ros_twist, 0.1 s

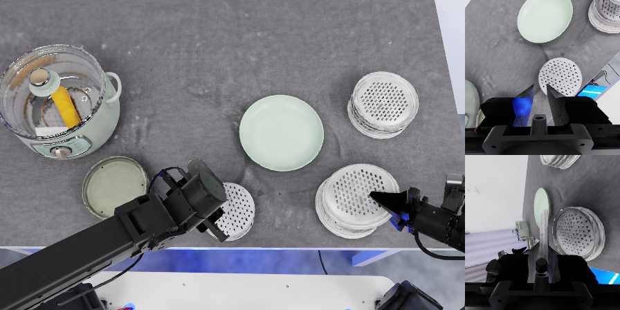R 214 -269 121, 54 74 -41, -25 -32 -91, 7. L 219 70 112, 47 -20 -86, -70 -68 -22, 25. Camera -1 -3 884, 37 2 -93, 0 -100 -2

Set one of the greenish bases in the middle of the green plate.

right_twist: {linear: {x: 0.000, y: 0.000, z: 0.000}, angular: {x: 0.00, y: 0.00, z: 0.00}}
right_gripper: {position: 0.000}
left_twist: {linear: {x: 0.025, y: 0.271, z: 0.000}, angular: {x: -0.40, y: 0.15, z: 1.83}}
left_gripper: {position: 0.024}
